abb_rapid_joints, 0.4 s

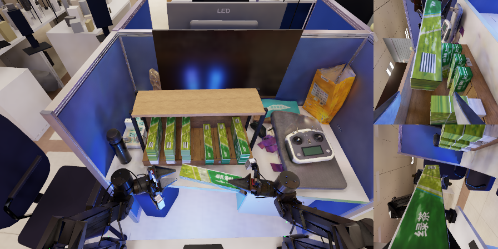R joints 7 70 11 61 -70 79, 208 -105 189, 19 98 0, 19 -4 -98, 34. L joints -8 72 15 56 62 92, 247 104 188, 29 -96 0, -3 -1 -100, 63. Camera -84 36 849, 66 1 -75, -1 -100 -3
T_ROB_R: MoveAbsJ [7.2,69.7,11.0,61.1,-70.1,79.3], vmax, fine, tool0;
T_ROB_R: g_MoveTo 33.9;
T_ROB_L: MoveAbsJ [-8.1,72.0,15.5,55.9,61.7,92.3], vmax, fine, tool0;
T_ROB_L: g_MoveTo 63.5;

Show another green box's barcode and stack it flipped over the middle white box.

T_ROB_R: MoveAbsJ [8.4,77.5,13.2,66.9,-73.4,86.8], vmax, fine, tool0;
T_ROB_R: g_MoveTo 22.4;
T_ROB_L: MoveAbsJ [-6.7,73.8,15.4,58.6,66.0,93.4], vmax, fine, tool0;
T_ROB_L: g_MoveTo 64.4;
